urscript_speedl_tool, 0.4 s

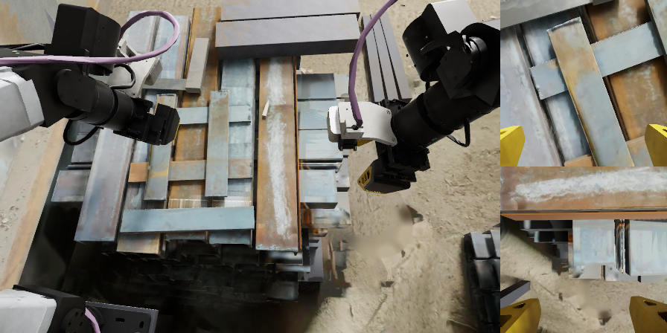R 146 454 213, -41 91 -1, 1 2 100, 61. L -209 474 309, 9 91 39, 95 4 -31, 84. Camera 554, -5 91 41, 100 5 0

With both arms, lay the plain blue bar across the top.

speedl(in_tool([0.000, 0.000, 0.000, 0.00, 0.00, 0.00]), a=5) # right
rq_move(87) # right
speedl(in_tool([-0.091, 0.024, -0.041, -0.30, 0.00, 0.62]), a=5) # left
rq_move(28) # left
